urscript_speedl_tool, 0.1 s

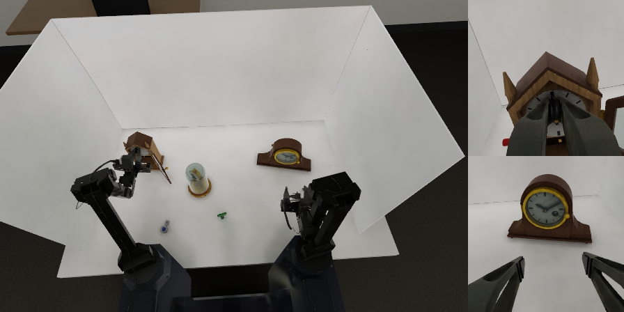R 230 942 427, -3 33 94, 100 0 3, 66. L -446 921 610, 2 2 100, 99 15 -3, 6. Camera 1092, -2 85 53, 100 2 0

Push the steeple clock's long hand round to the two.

speedl(in_tool([0.000, 0.000, 0.000, 0.00, 0.00, 0.00]), a=5) # right
rq_move(0) # right
speedl(in_tool([-0.001, 0.034, 0.002, -0.04, 0.00, 1.14]), a=5) # left
rq_move(233) # left
